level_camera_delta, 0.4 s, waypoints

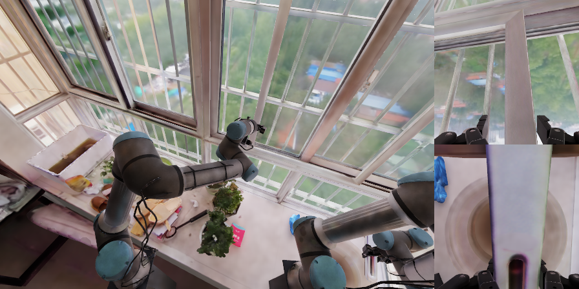R 837 1085 202, -7 100 -6, 92 4 -40, 51. L 242 667 765, 49 50 71, -82 0 57, 64. Camera 1431, 2 74 67, 100 -3 0

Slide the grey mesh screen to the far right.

R490526492493499504460 L530500485500500500499
